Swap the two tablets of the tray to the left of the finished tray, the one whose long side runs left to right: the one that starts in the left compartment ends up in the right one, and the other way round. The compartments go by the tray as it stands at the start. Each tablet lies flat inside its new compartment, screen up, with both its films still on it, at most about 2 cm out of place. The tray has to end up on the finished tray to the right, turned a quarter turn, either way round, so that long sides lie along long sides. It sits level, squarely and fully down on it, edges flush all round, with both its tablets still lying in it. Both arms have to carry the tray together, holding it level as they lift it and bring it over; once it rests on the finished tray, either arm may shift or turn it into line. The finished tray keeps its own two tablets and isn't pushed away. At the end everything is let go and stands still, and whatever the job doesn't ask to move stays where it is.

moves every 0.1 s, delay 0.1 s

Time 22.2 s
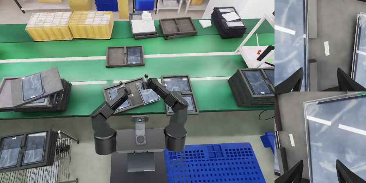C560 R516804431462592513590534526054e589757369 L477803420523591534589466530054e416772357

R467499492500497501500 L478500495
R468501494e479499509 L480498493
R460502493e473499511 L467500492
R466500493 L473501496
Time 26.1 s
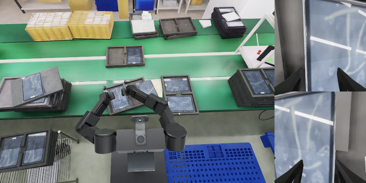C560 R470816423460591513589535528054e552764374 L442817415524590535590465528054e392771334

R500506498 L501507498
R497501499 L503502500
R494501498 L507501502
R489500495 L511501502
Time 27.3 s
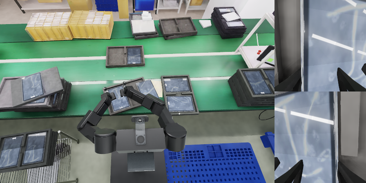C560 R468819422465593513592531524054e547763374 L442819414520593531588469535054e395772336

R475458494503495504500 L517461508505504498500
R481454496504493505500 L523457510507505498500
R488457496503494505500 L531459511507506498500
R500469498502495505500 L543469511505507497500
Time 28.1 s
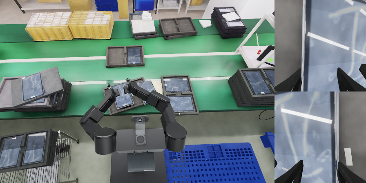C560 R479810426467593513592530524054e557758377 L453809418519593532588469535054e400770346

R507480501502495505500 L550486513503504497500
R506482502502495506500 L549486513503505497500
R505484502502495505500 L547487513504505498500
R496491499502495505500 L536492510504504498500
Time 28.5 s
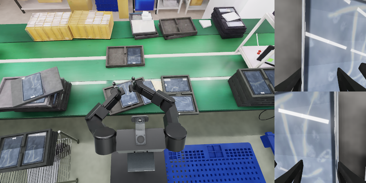C560 R490810429467593513592530524054e566758377 L465809422520593532588469535054e409771352

R490498497502495505500 L529496506503504498500
R486504495501495505500 L518500503502504498500
R488510493499496505500 L515504500502504497500
R495511492499497504500 L512506496502504497500
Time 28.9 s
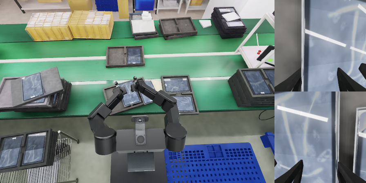C560 R493813431465592515591530527054e569758376 L468811424520592533589469534054e412772354

R500508494499497503500 L508507494501503497500
R506501499500498503500 L502502494501503498500
R512501502e510505495 L496500492
R513486503 L500499495500501498512
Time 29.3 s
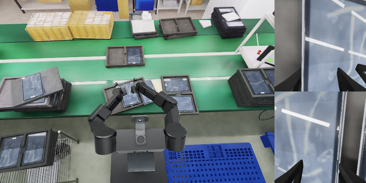C560 R494816430462591513589533530054e570760374 L468814423522591534589467531054e412774352

R514470504 L506499498501501498512
R509468506 L507499501501500498507
R513464509503500501500 L514500498501502498500
R521464508 L521500497501504497500
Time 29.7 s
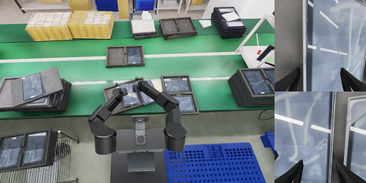C560 R498811429462592510590534529054e574759374 L470814423525591535589465530064e412775351

R522470509503500501500 L518500497501503497500
R528479510503501501500 L516500498500502498500
R531487506 L519500500500502497500
R539490507 L523499503501502497500
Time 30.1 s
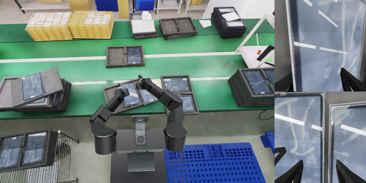C560 R506804431462592511590533529054e581756374 L474814422528590535588462528064e415777351

R529491506 L519497502501502497500
R526491505 L517497503501502498500
R527491504 L517497505502501498500
R538491505 L523496506502501497500
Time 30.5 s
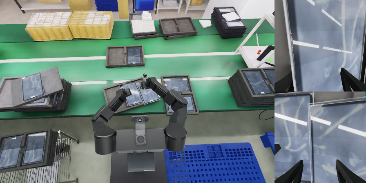C560 R517804433462592511589533530054e589754371 L480815423530589534588460527065e418778352

R532493506 L519495503501502497500
R528492506 L517495504501501498500
R528492505 L515497506501500498500
R539492507 L521497507502501498500
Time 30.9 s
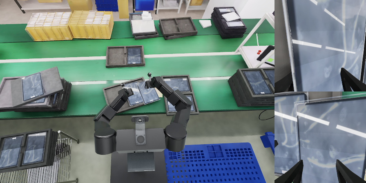C560 R527802434461592511589534531054e596752368 L485817424532588534587459527065e422779353

R536495507501503500500 L518495505502502498500
R533496507 L517495505
R532495506e517488494 L519495506
R540495507e518486493 L523496506
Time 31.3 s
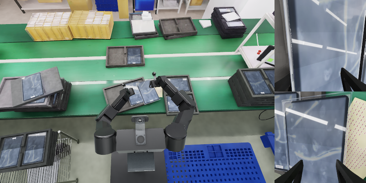C560 R538802435460591511588535532054e602750365 L488818426532588535586458527065e426780354

R534507506500504498500 L526496505
R512516504500503499500 L526498505
R496513500 L526499504
R494507497 L527500503
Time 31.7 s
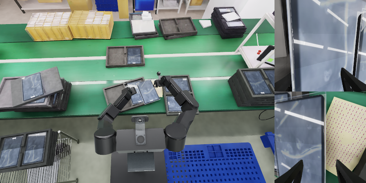C560 R548804437461591513589534529054e605748364 L492818428532587536586457527065e430780356

R500501498 L511499500500501499500
L494498498500500499500
R502499500 L483490498500499501500
L477483497500498502500
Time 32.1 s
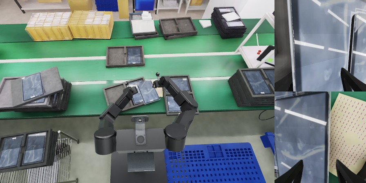C560 R546806437461591512589534529054e604749364 L494818429533588535586457528065e432779357

L484469500501499504491
L495458501502501505491
L502460507505502504500
L514470505505502503500
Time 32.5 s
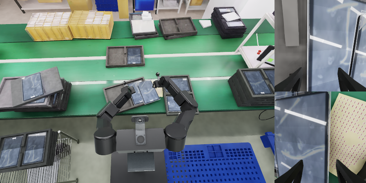C560 R546806437461591512589534529054e604749364 L490810427528590533587462531056e428775359

L524484497501500503500
L533486495501502502500
L538484499502503501500
Re502494501 L527488502502501502500
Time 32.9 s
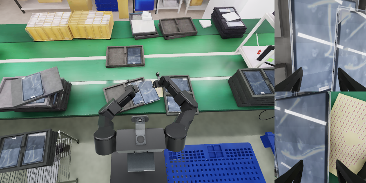C560 R546806437461591512589534529054e604749364 L498804425526591533588464531056e434772364

Re502494502 L520494502
R503500500 L517495501
R502494504 L512495502
R501495503 L507498504
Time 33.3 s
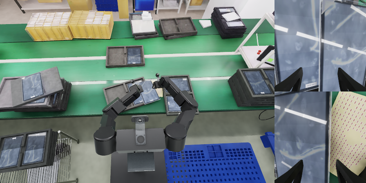C560 R546807436461591511589535529054e604749364 L507804424525591532588465530056e441770367

R501498502 L503501506
L503504505
L504504503
L503504503
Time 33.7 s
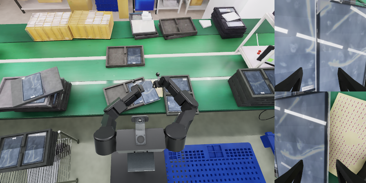C560 R546806437461591512589534529054e605748364 L509804425525591533589465530056e443771367

L502506502e508507495
L502507500e508508494
L503507497
L501502499
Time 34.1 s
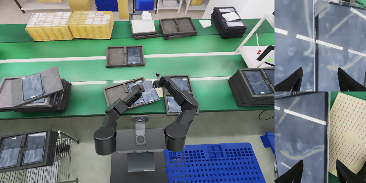C560 R546806437461591512589534529054e604748364 L510806426524591535589465530056e445773366

L499500501
hold
R500501502 L501501503
R500503505 L502503506500500501500
R497511504 L506510505
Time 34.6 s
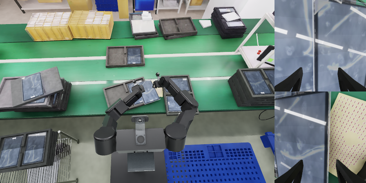C560 R547806437461591512589534530054e604748364 L510807427524591534589465530056e446773365

R493519501 L508515505
R485526495 L510521502
R484530493 L509528500
R491526491 L505520498
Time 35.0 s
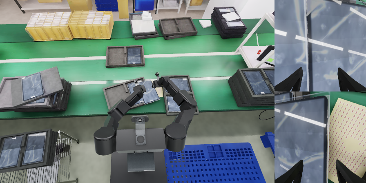C560 R545810439460591515589534530054e602749366 L514812429524590535589465528056e450774364

R496516493 L500508498
R493507495 L503500502
R488506495 L508499504
R481506493 L512497503
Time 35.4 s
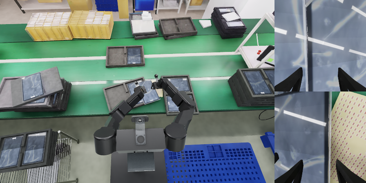C560 R544814438461591514590534528054e601751366 L515816429523591534589466530056e453776363

R476507492 L514496500
R478506491 L511496499
R485506491 L508496500e502492507
R484501492 L510490500e502489509
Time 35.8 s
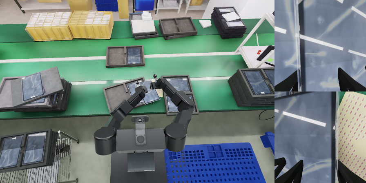C560 R541814438462591514590533527054e599751366 L517816429523591534588466532056e455775364

R481497493 L512485501501503501500
R478490495500497502500 L515479502502503500500
R476484498501497502500 L516473505503503499500
R474476497501496503500 L515465506503502499500
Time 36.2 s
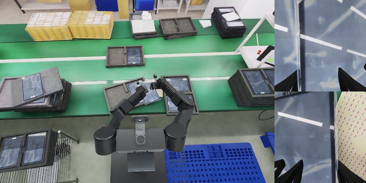C560 R541814437464592514592532524054e599751366 L518815428521593531589468533056e455772366

R473469497502495503500 L514458505504503498500
R463471495502494504500 L505460503506504498500
R452476491502494504500e486506506 L494466500506505497500
R441485487501493504500e479512508 L482476499506504498500
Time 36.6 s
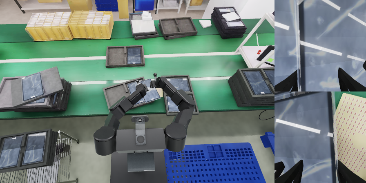C560 R540807437467593514593530522054e599749367 L516809428521593530589469534057e453769369

R434489486502493506500 L477482499505502499500
R438495483500493505500 L478486496504503498500
R440497481500493504500 L482487493504504498500
R439497481500493504500 L481487493504504498500
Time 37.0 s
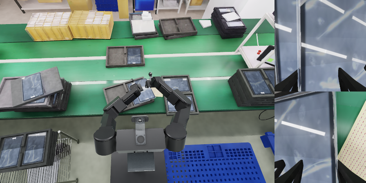C560 R527804436466593516593531523054e593751370 L503806427520592532589469534057e441769368

R439497480500493504500 L480488492503504498500
R439497480500493504500 L480489493503504498500
R440497480500493504500 L481489493503503498500
R440496479500493504500 L481488493503503497500
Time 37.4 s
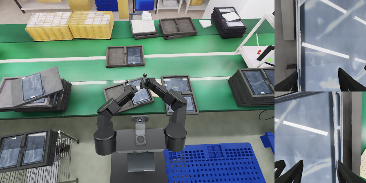C560 R514804434465592516592531523054e586753373 L490806425520592533589469533057e429770364

R440495478500493504500 L481488492503503497500
R439495478500493504500 L480488493503503497500
R440495478500493504500 L481489493503504497500
R440495479500493504500 L480489493503504498500
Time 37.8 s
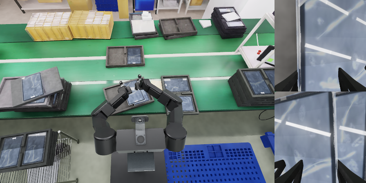C560 R502804431466592516592530523054e577755375 L478806422520592533589469534057e418770359

R440495478499493504500 L480489493503503498500
R441495479499494504500 L481490493503503498500
R442494479500494504500 L482489494503503497500
R442494479500494504500 L483489493502504497500
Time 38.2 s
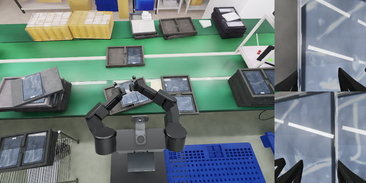C560 R489804428465592516592531524054e567756377 L465807419520592533589469534057e407769353

R442494479499494504500 L482489494503504498500
R442493479499494503500 L482490493503504498500
R442493478499494503500e458506499 L483489493503503497500
R447498480500494504500e462508497 L486493495503503498500
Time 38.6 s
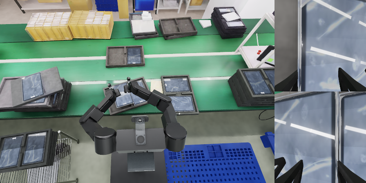C560 R476805425465593515592530524054e557757378 L452807416520593532589469534057e398768345

R451503480499495505500 L489498496503504498500
R465512482497496504500 L500507496502504497500
R471517484497495504500 L504513498502503498500
R478520485498496503500 L508516500501503498500
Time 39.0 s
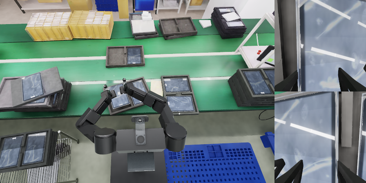C560 R468808424465592516592530526054e549758377 L444810415521592534589468532057e393769339

R481520487498497503500 L510516501501502498500
R488519489498497503500 L508515499
R494519489498497503500 L506513496501502497500
R501514491498497503500 L499507496
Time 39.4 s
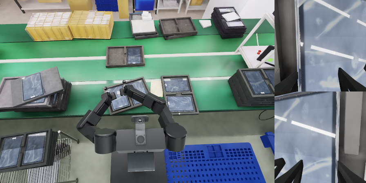C560 R467816423464592515591531528054e548762375 L443818414521592534589468531057e394772336

R508509495 L494502496
R513493500 L487490494
R518482502 L482479492
R520468504500501501500 L478464495
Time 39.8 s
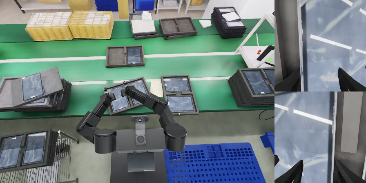C560 R471817422462592512590533529054e552762375 L442818412524591533589465530057e392772333

R518457506502500501500 L480456499502500502500
R522466504506499500500 L484467508503500505500
R529483500507500499500 L487477517504501507500
R536497495506500497500 L491490514502501507500
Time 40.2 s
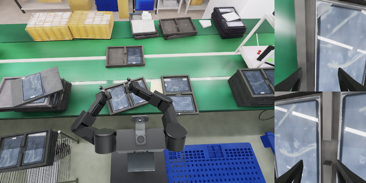C560 R481805425463592516590531529054e562758377 L435807412521592533590468531056e386765333

R523502493503499498500 L492496509501500505500
R520504490503499498500 L491497510500499505494
R525504490504499497500 L490496514500500506494
R534504490505499496500 L488495517501499507500
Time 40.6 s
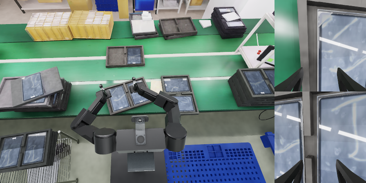C560 R492803425467592523592525531054e572758375 L432807415515593533592474530052e386763336

R528505493503501497500 L490495513502499505500
R522504491503500498494e520508488 L493497511501500505500
R523503490504499498494e522508486 L492497513500500506500
R532504488504499498500 L491495517501500507500
